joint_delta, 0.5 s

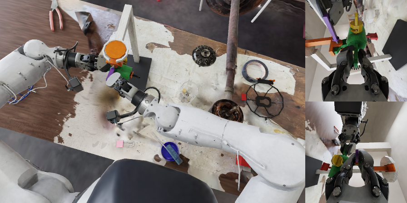R joints -145 81 144 -106 -68 35 12, 402 212 266, 35 94 2, 0 -2 100, 6. L joints 148 28 -131 -74 79 24 74, 466 257 224, 14 -97 -17, 1 18 -98, 9. Camera 203 4 833, 27 7 -96, 26 -97 0

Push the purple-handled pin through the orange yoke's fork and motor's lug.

R491498500524505492477494 L500500500500500500500491
